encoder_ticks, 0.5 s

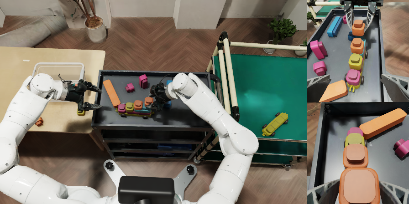R joints -13 -58 12 -74 35 34 60, 507 11 216, 4 62 -78, 100 -5 1, 42. L joints -32 -26 47 -77 -70 -4 -68, 470 244 298, 15 -77 -62, -99 -16 -4, 67. Camera 8 -3 1199, 45 0 -89, 4 -100 3
1903,1387,2183,1202,2445,2435,2726,42,1685,1753,2588,1173,1249,2000,1271,67

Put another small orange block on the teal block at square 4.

1904,1375,2180,1205,2442,2429,2731,0,1685,1753,2588,1173,1249,2000,1271,68
